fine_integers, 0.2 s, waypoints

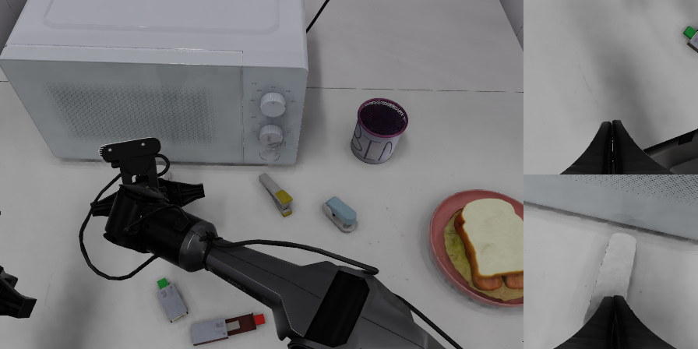R 396 172 70, 62 13 -77, 21 -98 1, 0. L 200 305 175, 32 -11 -94, -33 -95 0, 0. Camera 5 6 708, 56 -1 -83, 1 -100 2
39595,17228,7041,-28826,-3153,-10278,0,19961,30511,17517,30019,-5026,5244,0

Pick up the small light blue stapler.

39110,14610,10773,-28639,-3000,-10310,0,20000,30506,17587,30051,-5057,5230,0
